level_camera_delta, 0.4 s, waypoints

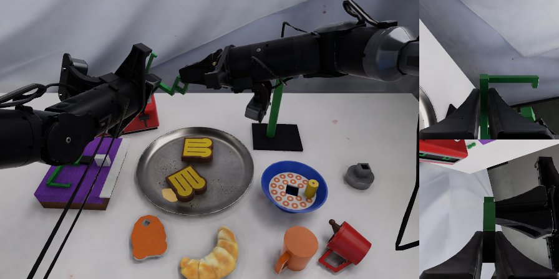R -36 243 420, -92 30 26, -34 -26 -90, 9. L -106 264 430, 35 26 90, 43 -90 9, 6. Camera 497, -1 68 73, 100 1 0

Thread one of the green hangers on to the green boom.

R501500501500500500491 L500500497500500500515
